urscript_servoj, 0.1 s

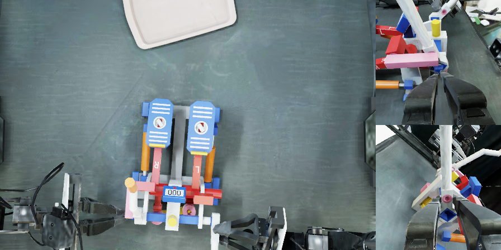R joints 44 24 48 50 -79 -57, -168 -62 110, 7 100 -1, 73 -5 69, 14. L joints -40 2 63 -45 -51 19, -138 115 97, -7 -94 -34, -100 8 0, 0. Camera 3 6 871, 3 -2 -100, 0 -100 2
servoj([0.7649, 0.4133, 0.8464, 0.8799, -1.3782, -0.9916]) # right
rq_move(193) # right
servoj([-0.6906, 0.0354, 1.0931, -0.7926, -0.8859, 0.3353]) # left
rq_move(255) # left

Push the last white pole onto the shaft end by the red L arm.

servoj([0.7567, 0.4173, 0.8414, 0.8678, -1.3755, -0.9823]) # right
rq_move(255) # right
servoj([-0.6872, 0.0381, 1.0921, -0.7924, -0.8866, 0.3312]) # left
